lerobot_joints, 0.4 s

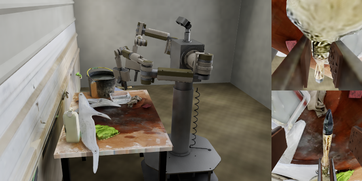R joints 12 59 -116 -86 -83 42, 394 -145 232, 13 12 -98, -70 71 -1, 71. L joints -4 99 -59 -108 86 -111, 456 -58 187, -20 -18 -96, 68 -73 -1, 17. Camera 565 1775 835, -10 -93 -34, -99 11 0
{"right_j1.pos": 11.6, "right_j2.pos": 59.4, "right_j3.pos": -116.4, "right_j4.pos": -85.6, "right_j5.pos": -83.4, "right_j6.pos": 41.7, "right_grip.pos": 84, "left_j1.pos": -3.8, "left_j2.pos": 98.7, "left_j3.pos": -58.9, "left_j4.pos": -107.8, "left_j5.pos": 86.2, "left_j6.pos": -110.5, "left_grip.pos": 21}

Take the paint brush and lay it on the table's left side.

{"right_j1.pos": 11.6, "right_j2.pos": 59.4, "right_j3.pos": -116.4, "right_j4.pos": -85.6, "right_j5.pos": -83.4, "right_j6.pos": 41.7, "right_grip.pos": 85, "left_j1.pos": 1.2, "left_j2.pos": 80.7, "left_j3.pos": -68.9, "left_j4.pos": -105.5, "left_j5.pos": 88.7, "left_j6.pos": -94.0, "left_grip.pos": 1}
